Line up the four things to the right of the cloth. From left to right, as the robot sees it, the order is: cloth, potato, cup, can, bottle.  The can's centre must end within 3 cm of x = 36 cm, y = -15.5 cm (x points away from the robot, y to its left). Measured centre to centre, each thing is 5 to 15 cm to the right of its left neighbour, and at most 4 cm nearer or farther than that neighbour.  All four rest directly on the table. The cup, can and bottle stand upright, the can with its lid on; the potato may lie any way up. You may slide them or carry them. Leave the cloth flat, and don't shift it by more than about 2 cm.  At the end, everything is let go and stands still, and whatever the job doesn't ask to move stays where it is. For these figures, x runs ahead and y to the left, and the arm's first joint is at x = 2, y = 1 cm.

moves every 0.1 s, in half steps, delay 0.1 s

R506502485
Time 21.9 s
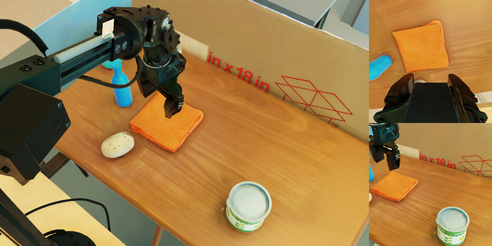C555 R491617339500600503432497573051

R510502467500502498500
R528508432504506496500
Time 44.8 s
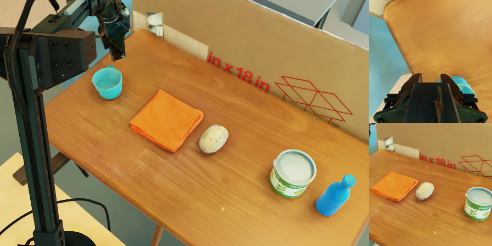C555 R464629380493599516447483583028

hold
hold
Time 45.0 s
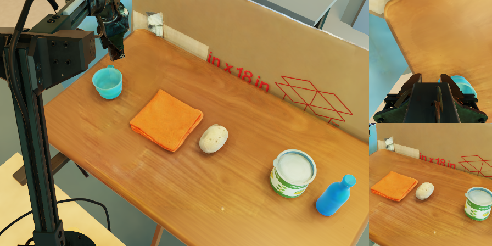C555 R464629380493599516447483583028

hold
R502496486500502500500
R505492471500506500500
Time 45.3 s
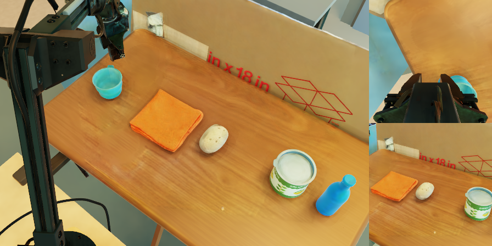C555 R464629380493599515447483583028

R509482437500514500500
R514468414504520500500
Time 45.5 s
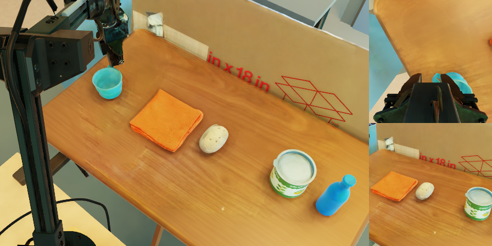C555 R464629375493599513449485585028

R514482414504520498500
R512500426504516498500
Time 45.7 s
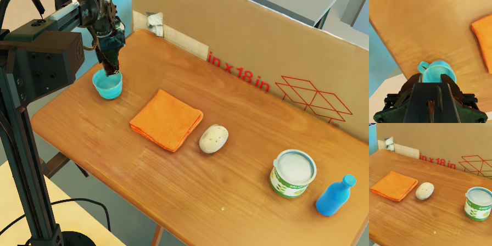C555 R463627367493599514455484588028

R507534453502512500500
R503556477500508500500
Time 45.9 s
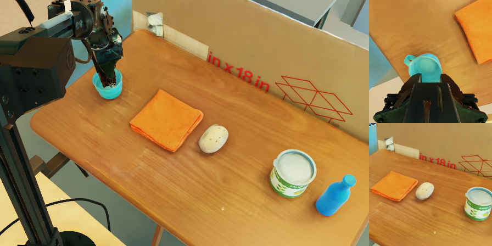C555 R463628361494599516459483590028

R505548491
R506536495
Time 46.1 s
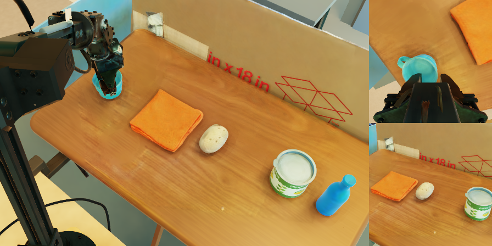C555 R463632360494598518460481590028

R506520497498502498472
R506508497500502498472
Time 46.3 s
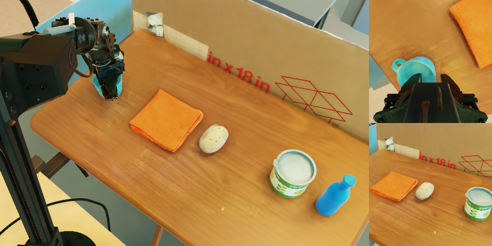C555 R463634360494598517461482590022

R506504497500500498485
R504504498
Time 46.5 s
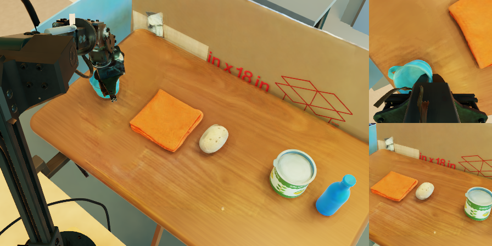C555 R463635360494598517461482591005

R504504498
R506502497
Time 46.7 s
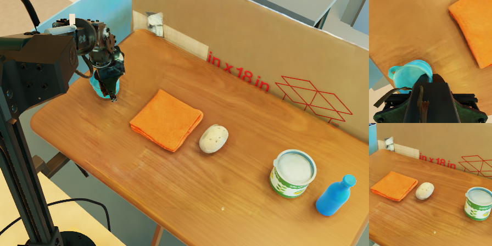C555 R463635360494598517461482590005

R504492498
R502480498
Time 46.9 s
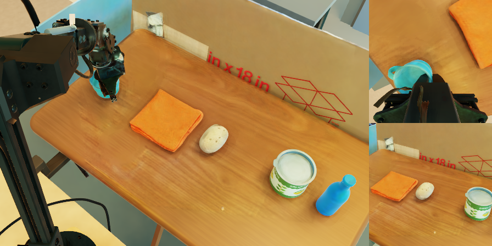C555 R463635360494598517461482590005

R511460493
R521446490
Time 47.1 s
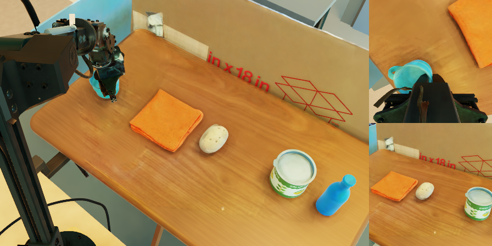C555 R463634359494599515461484591005

R526448495
R528464495
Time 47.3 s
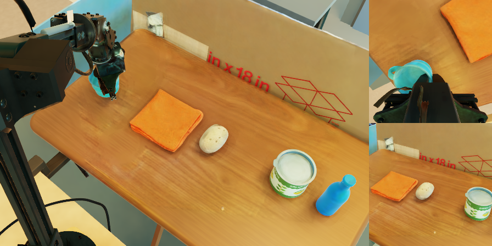C555 R464630357494599514462485591005

R518480498
R510488501
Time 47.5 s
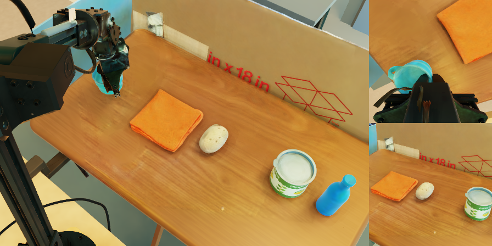C555 R466628357494599515463484591005

R504494502
R504494502
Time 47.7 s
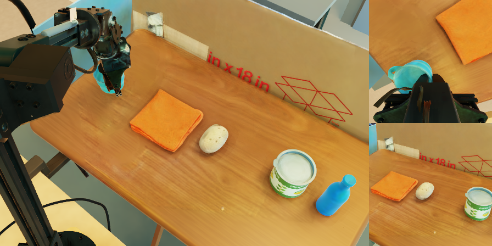C555 R467627357494599515463484591005

R506494501
R504494502
R502494502
R502496502
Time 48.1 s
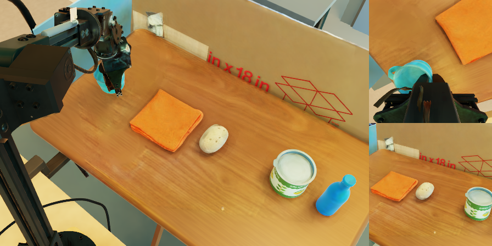C555 R467627357494599515463484591005

hold
hold
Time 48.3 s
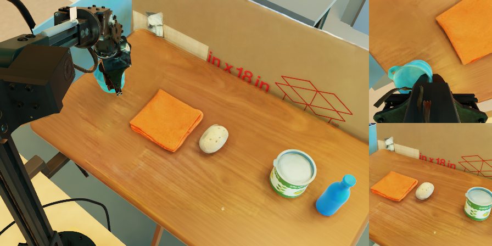C555 R467627357495599515463484591005

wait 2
R515498490
R530496480500504500496
R569490456500508500496
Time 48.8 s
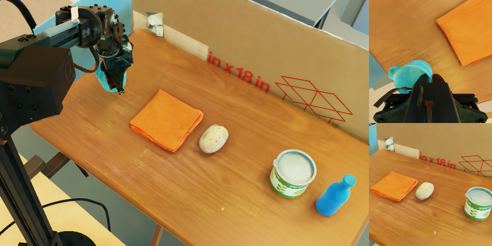C555 R469626357495598517462483591005

R597488436498510502496
R620486424498516502496
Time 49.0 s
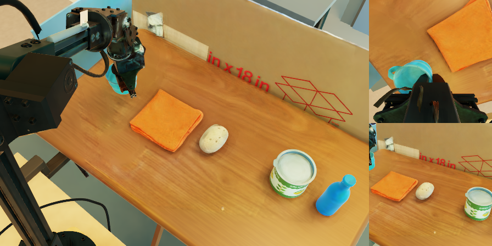C555 R476624353496599517461483591005

R626486421500518502496
R626486419500518500496
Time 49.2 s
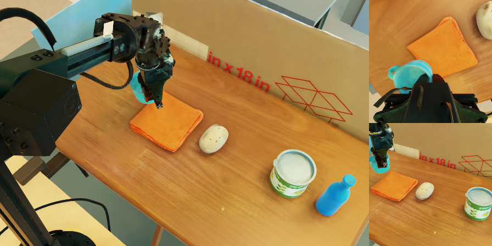C555 R488623346496599516464483592005

R627486417500520500496
R624488419500518502496
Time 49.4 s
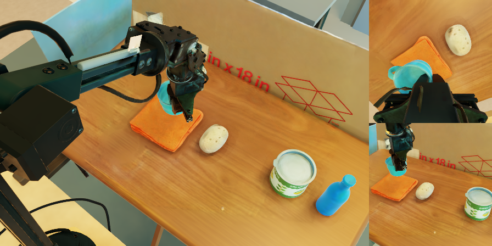C555 R500621338497599516467484593005

R626488419500518502496
R613512431500518502496
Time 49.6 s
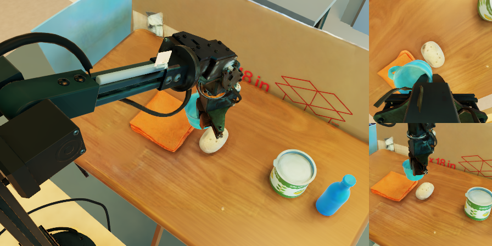C555 R512619330498599516470484594005

R595542437498516502496
R559576457498510504496
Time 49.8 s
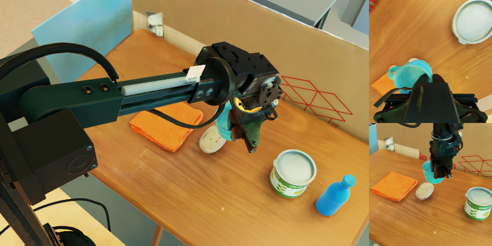C555 R523620323499599516474484595005

R533594476500508502496
R507576487498504504496
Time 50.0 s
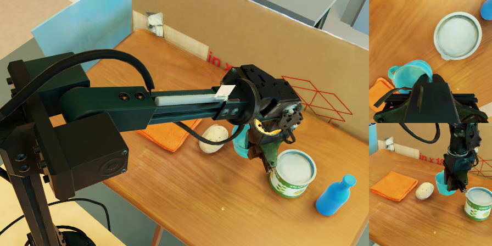C555 R529626320501599517477484596005

R493554493497502506496
R494528499498502504517
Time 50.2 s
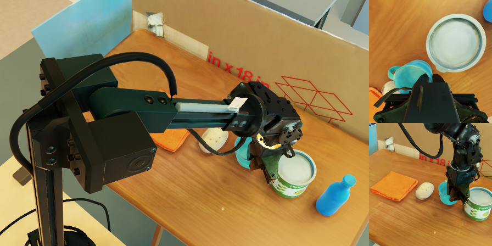C555 R530633319500599516478484596005

R496512500500502502517
R496508498500500502513
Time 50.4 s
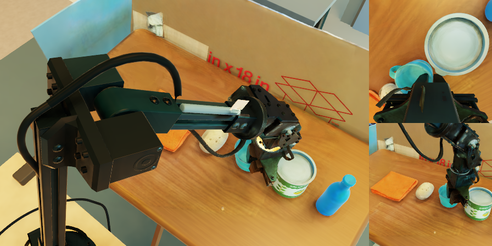C555 R530634319500599516478484596013

R496508498
R494508499
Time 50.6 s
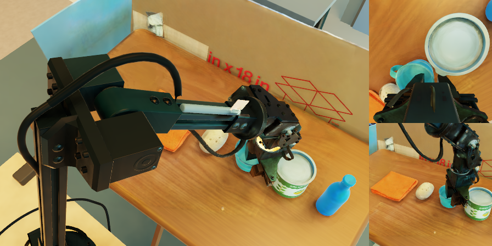C555 R530634319500599516477484596020

R494508499
R496506500
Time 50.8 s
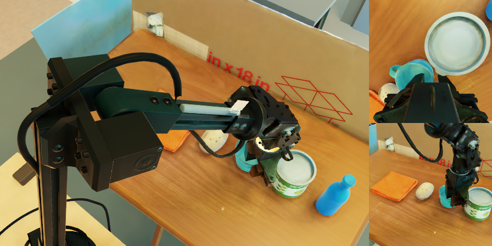C555 R529634319499599516478484596020

R500504500
hold
